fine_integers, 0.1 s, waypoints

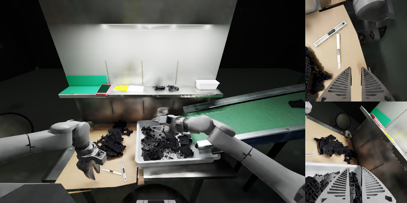R 349 13 257, 59 64 -49, 74 -20 64, 35. L 149 333 66, 0 0 -100, -97 25 0, 29. Base. Camera -233 23 759, 86 -1 -51, 0 -100 0
34890,1341,25740,-18436,-19824,-15910,3472,14879,33336,6628,19264,-24814,-51,2942,0,0,0

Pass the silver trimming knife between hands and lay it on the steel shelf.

34900,1347,25786,-18522,-19615,-15963,3463,14912,33257,6641,19259,-24729,-59,2905,889,-468,0
